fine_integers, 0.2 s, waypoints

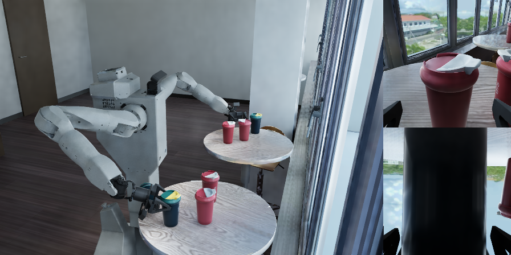R 357 -645 103, 94 18 -30, -20 98 -2, 89. L 569 457 112, 45 -89 3, -89 -45 -1, 89. Base. Head 0 32. Camera 701 -1801 871, -20 92 -34, 98 21 0
35666,-64483,10288,-2041,18619,1158,8895,56944,45674,11230,15181,-9445,15642,8858,0,0,0,0,5579

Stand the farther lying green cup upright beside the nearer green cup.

34568,-64643,10366,-2078,18630,1233,8956,56944,45674,11231,15174,-9456,15671,9000,0,0,0,0,5588
